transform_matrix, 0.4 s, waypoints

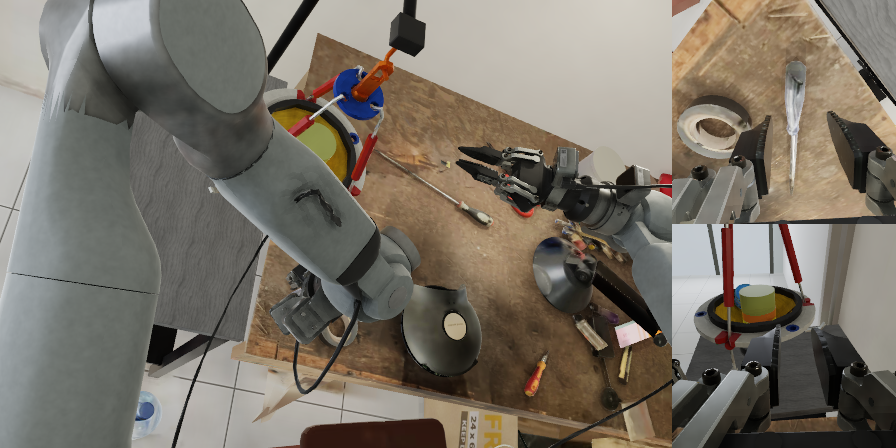R 527 -216 322, 13 97 -21, 99 -13 -1, 23. L 354 -99 78, 20 -16 -97, 64 77 0, 35. Camera 82 235 926, 40 -37 -84, 11 -89 44
right matrix: 0.033 0.991 0.129 0.527 0.205 -0.133 0.970 -0.216 0.978 -0.006 -0.208 0.322; gripper: 0.023
left matrix: -0.741 0.641 0.201 0.354 0.620 0.768 -0.163 -0.099 -0.258 0.004 -0.966 0.078; gripper: 0.035

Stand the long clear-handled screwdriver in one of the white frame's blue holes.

right matrix: 0.032 0.991 0.133 0.528 0.203 -0.137 0.970 -0.217 0.979 -0.004 -0.206 0.323; gripper: 0.024
left matrix: -0.704 0.686 0.184 0.363 0.663 0.727 -0.178 -0.106 -0.256 -0.003 -0.967 0.061; gripper: 0.036
